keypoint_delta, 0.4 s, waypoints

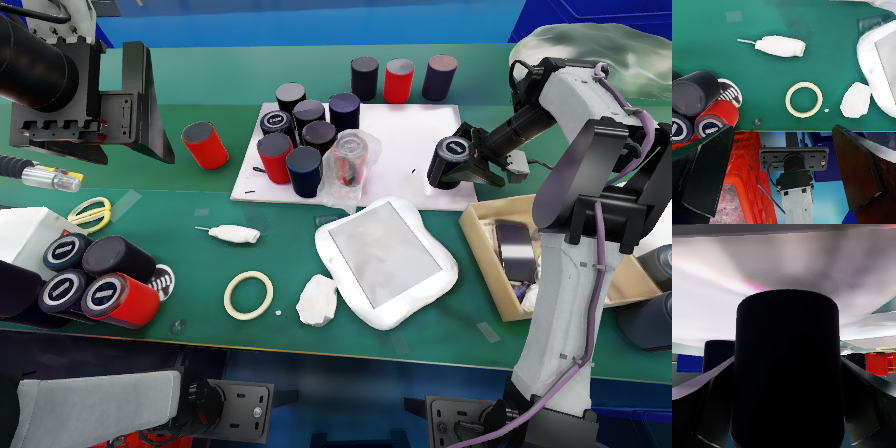R 230 483 437, -49 87 8, -15 0 -99, 81. L -261 229 245, 4 88 47, 100 -2 -6, 87. Camera 546, -4 86 51, 100 5 0

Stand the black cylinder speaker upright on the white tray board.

R499508498494500455506498538 L500500500
